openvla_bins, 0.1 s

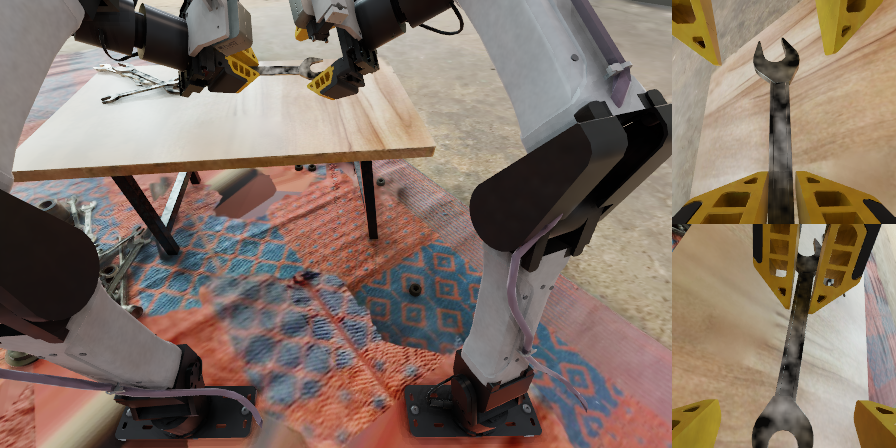R -37 -233 418, -83 17 53, -24 -97 -5, 66. L -124 -224 423, 73 -5 68, 8 100 -1, 12. Camera 554, 1 -66 -75

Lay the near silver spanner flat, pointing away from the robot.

128 128 128 128 128 128 176 128 128 128 128 128 128 0
